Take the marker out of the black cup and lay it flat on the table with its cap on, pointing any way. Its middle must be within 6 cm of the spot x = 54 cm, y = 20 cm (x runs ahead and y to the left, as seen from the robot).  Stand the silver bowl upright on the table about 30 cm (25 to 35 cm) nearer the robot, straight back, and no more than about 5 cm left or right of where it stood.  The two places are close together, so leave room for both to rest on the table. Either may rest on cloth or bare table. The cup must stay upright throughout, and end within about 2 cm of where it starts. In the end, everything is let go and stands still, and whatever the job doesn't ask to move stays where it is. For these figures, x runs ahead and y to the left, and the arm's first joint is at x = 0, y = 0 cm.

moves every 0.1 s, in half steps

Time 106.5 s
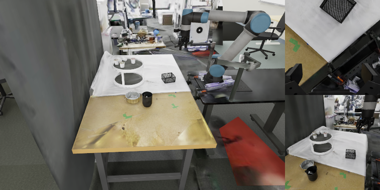C534 R591632618501600499564500577085

R485508485501490503500
R469516471505480504500
R442530443507462510500
R425540427508452512500
R413550411506442516500
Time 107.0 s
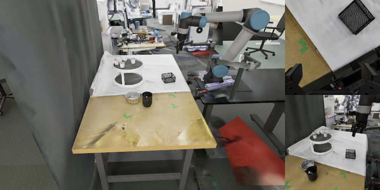C534 R579636607493600503543501590085

R410552407506440516500
R408552406506440516500
R408552406503440517500
R410552407501440518500
R411552405501440518500
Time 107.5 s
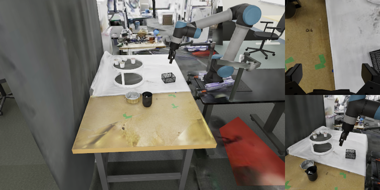C534 R557647586478597499496501600085

R411552405499440517500
R409550405497440516500
R409550405494438517500
R410550403493440516500
R410550403491440516500
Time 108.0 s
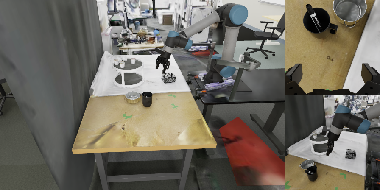C534 R538657567469594484455500589085

R410550403489440515500
R413548406488440512500
R414548409488442512500
R433538429490454509500
R451530443492466508500
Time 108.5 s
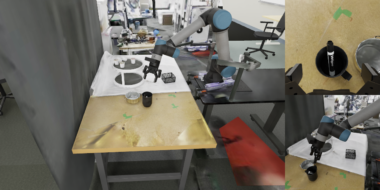C534 R516668545471587461419500558085

R478516471495482502500
R493510486498492499500
R504504500
R503504499
hold
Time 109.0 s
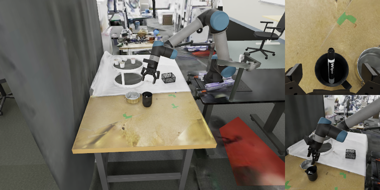C534 R514669543473587458416500554085

hold
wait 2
R497520492500500500460
R492540483500500500460
R483570468500500500460
R479588460500502500468
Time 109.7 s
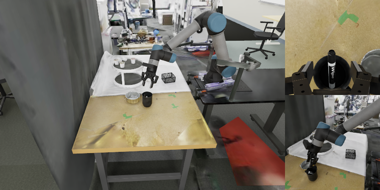C534 R512678539473587458416500554048

R478582462500502500482
R481564470500500500494
R487540481
R490528487
R494512493500502500463
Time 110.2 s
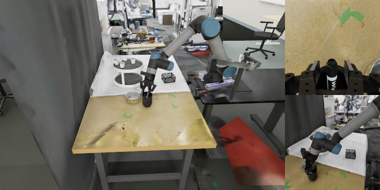C534 R509690534474587458416501554036

R497504497500502500463
R499498497500500500465
R498496499501500503480
R498496499501500503484
R500496500500500500484
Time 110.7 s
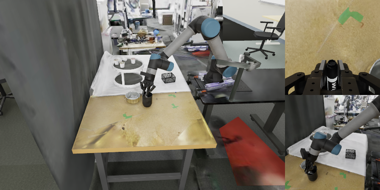C534 R509690534473587458416500554016

R498468495500500500484
R495442491
R489394486
R488368482
R488374482
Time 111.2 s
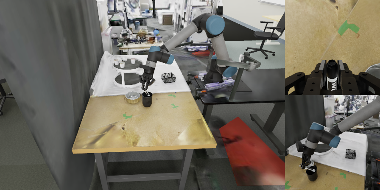C534 R507672531473587458416500554016

R491402485
R494448493
R497474497
R500494500
R500494500
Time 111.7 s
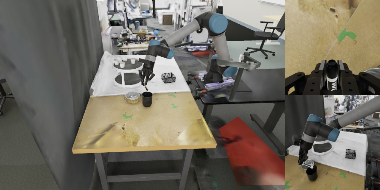C534 R506663530473587458416500554016

R500494500
hold
hold
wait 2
R517502512506490496490
R532504525513480490490
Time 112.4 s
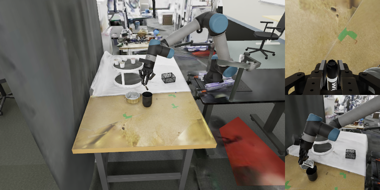C534 R508663531476588459414500551016

R557520545528462486490
R565536555538450484490
R570560560545442487490
R565570555547440488490
R562584552549440493490
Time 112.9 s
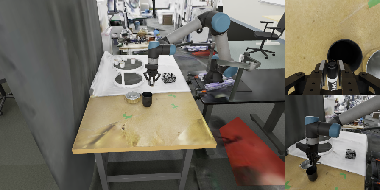C534 R521672541496598481402499518016

R559590550550438496490
R558596548548440501490
R557596549549438504490
R558600548548440510490
R557602549548438515490
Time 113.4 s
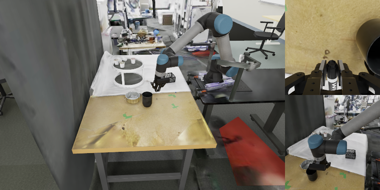C534 R536694554491597522407499464016

R549604542539448515490
R540606533529458513490
R523586517516478507490
R514566508507490503490
R505544502
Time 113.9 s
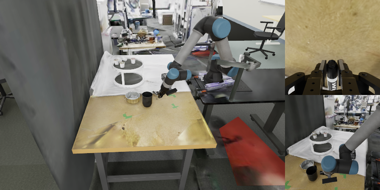C534 R542712559476591534417499444016

R505538502
R504522502
R504514502
R504508502501500498522
R504508502501500498522
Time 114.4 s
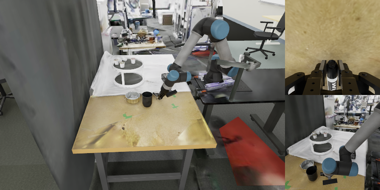C534 R542715559476591534418499443021

R504506502501500498522
R504506502501500498513
R502506501
R502504501
hold
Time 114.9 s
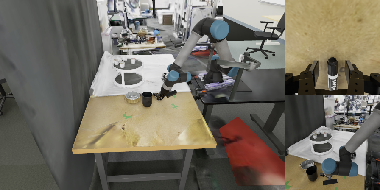C534 R542716559476591534418500443038

hold
hold
R501478498
R504458495
R486420496496490498500
R468398499493482497500
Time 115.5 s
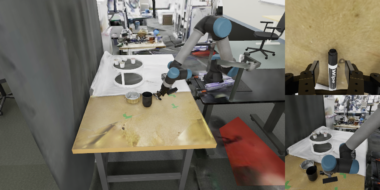C534 R542710559477591534418501442038

R434388510487470494500
R415396519484464493500
R400404528483456490500
R398408527483456488500
R389424532482452486500
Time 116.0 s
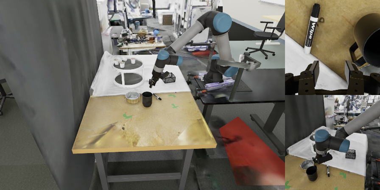C534 R522685563477596514442498419038

R382438533481450483500
R376474537483446479500
R374500536486444478500
R381536537487448479500
R390554534489452480500
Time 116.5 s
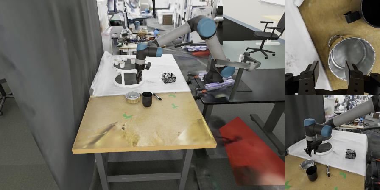C534 R497682569490599496477494403038

R421556526494466484500
R443546520496474489500
R473524512498488495500
R487510510
R498500505
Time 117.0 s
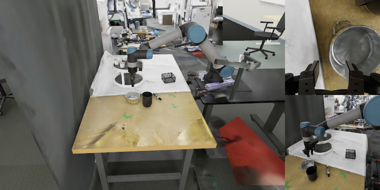C534 R485690573500600492495492400038

R496500505
R497500503
hold
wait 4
R500520500
R501540498
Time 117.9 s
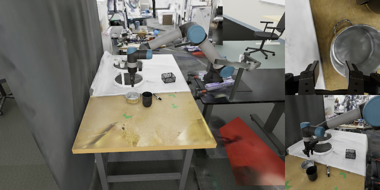C534 R485691573500600491494491401038

R502574496
R503592493
R503590493
R504576491
R503552493
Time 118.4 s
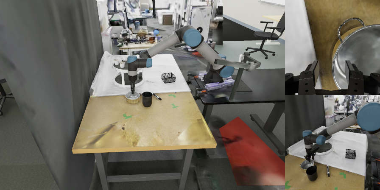C534 R485710573500600491494491401038

R503538493
R503514493500500500462
R503502493500500500462
R503494493500500500463
R502490495500500500478
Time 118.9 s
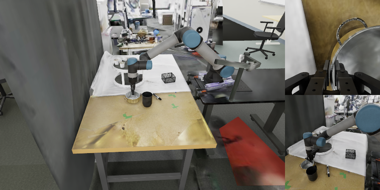C534 R485713572500600491494491401007

R502486495500500500493
R501484494
R501482494
R498480495
R498464495
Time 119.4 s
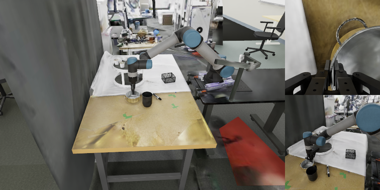C534 R485711572501600491494491401004

R498452495
R501442494
R501444494
R500460496
R498476495
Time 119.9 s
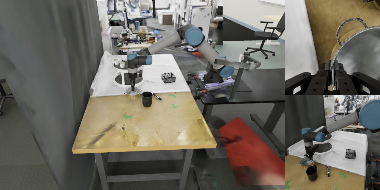C534 R485703572501600491494491401004

R498488495
R498490495
R498490495
R498490495
R500492496
R501496498
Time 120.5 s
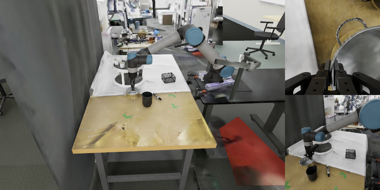C534 R485701572500600491494491401004

hold
hold
hold
R503480508
R506462516
R515428531
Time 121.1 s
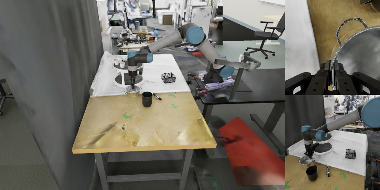C534 R486696573500600491494491401004

R522408543
R548400550
R569408551
R600440540
R617466532
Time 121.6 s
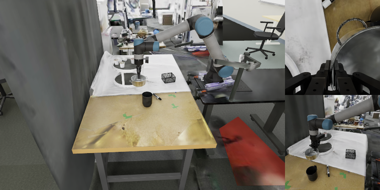C534 R501678582500600491494491401004

R627502519
R626518512
R625534503
R625536499
R622540491
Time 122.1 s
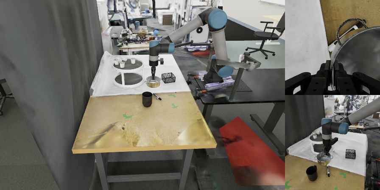C534 R530683583500600491494491401004

R619544483
R616550471
R613554463
R607560456
R604564454
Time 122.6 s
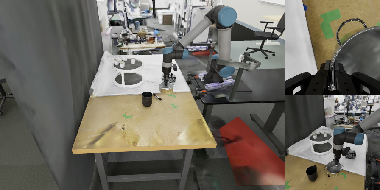C534 R556695576500600491494491401004

R586570460
R569572467
R538562484
R518552493
R504538500
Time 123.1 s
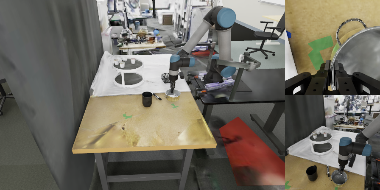C534 R567708570499600491494491401004

R504534500
R504520502
R504512502
R504504502
R504504502
R502504501
R502504501
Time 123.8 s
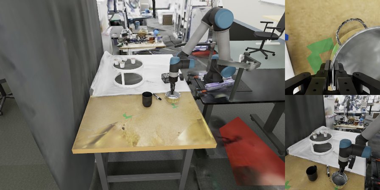C534 R567711570500600491494491401004

hold
hold
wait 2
R500500500500500500534
R500500500500500500534
R500500500500500500533
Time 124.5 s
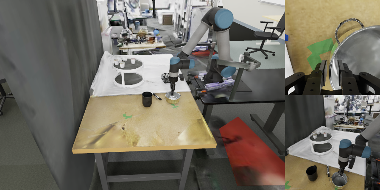C534 R568711570500600491494491401022

R500500500500500500521
R499472502500500500510
R500444504
R499396508
R499370513
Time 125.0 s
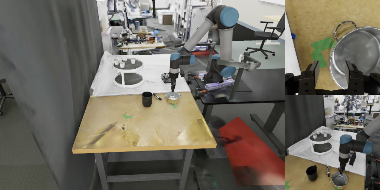C534 R568699571501600491494491401038

R497376512
R498404510
R496450505
R496476505
R497496503
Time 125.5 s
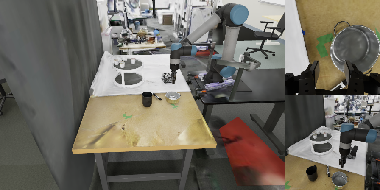C534 R568684572500600491494491401038

R497496501
R497496501
R497496501
hold
hold
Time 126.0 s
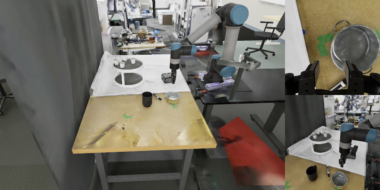C534 R568684573500600491494491401038

hold
hold
hold
hold
hold
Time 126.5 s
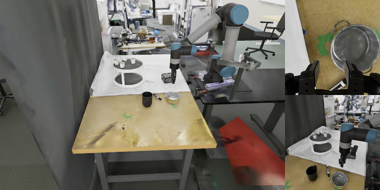C534 R568684573500600491494491401038

done
